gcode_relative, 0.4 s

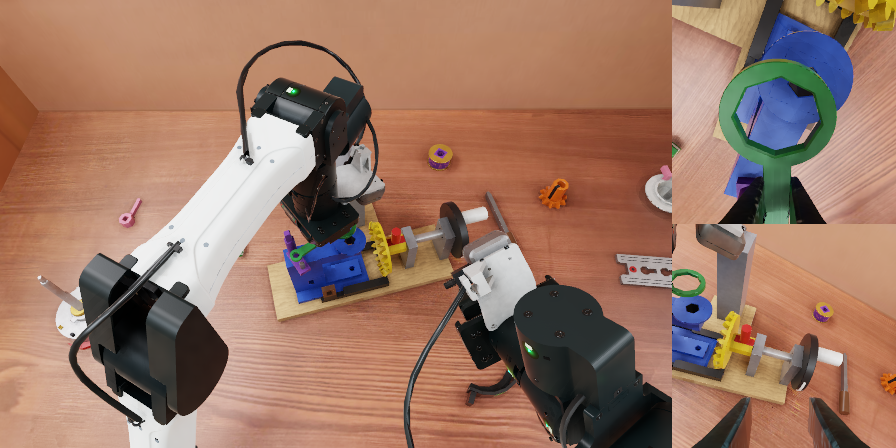R 261 -109 271, 83 26 -50, 42 -87 25, 28. L 359 82 179, -1 2 -100, -77 -63 0, 11. Camera 54 8 754, 49 8 -87, 5 -100 -6

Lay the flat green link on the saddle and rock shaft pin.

T1 G91 G1 X0.0 Y0.0 Z0.0 A0.0 B0.0 C0.0 S28.2
T2 G91 G1 X0.0 Y-0.1 Z-3.9 A-0.2 B0.2 C0.0 S0.0
